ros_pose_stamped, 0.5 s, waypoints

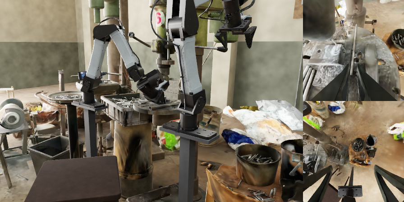R 271 -357 485, 50 -1 -87, -3 -100 0, 98. L 261 23 186, 79 -4 -61, -12 -99 -9, 19. Camera -733 -772 486, 73 64 -22, 66 -75 0
right_pose: {position: {x: 0.2710, y: -0.3572, z: 0.4852}, orientation: {x: 0.966, y: -0.014, z: 0.258, w: 0.002}}
right_gripper: {position: 0.0982}
left_pose: {position: {x: 0.2610, y: 0.0232, z: 0.1861}, orientation: {x: -0.894, y: 0.074, z: -0.442, w: 0.016}}
left_gripper: {position: 0.0189}

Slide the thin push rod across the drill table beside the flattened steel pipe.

right_pose: {position: {x: 0.2711, y: -0.3572, z: 0.4853}, orientation: {x: 0.966, y: -0.014, z: 0.258, w: 0.002}}
left_pose: {position: {x: 0.2623, y: 0.0217, z: 0.1861}, orientation: {x: -0.898, y: 0.070, z: -0.433, w: 0.008}}
left_gripper: {position: 0.0185}
